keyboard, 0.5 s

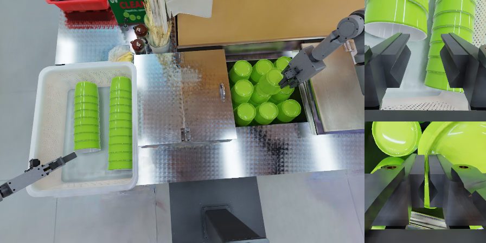R 436 796 375, -3 100 0, -38 -1 93, 3. L -436 780 60, 47 71 52, 75 -63 19, 30. Camera 950, 0 97 25, 100 0 0

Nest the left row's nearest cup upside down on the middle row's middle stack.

R> a2 f13 l1 x3 L> f1
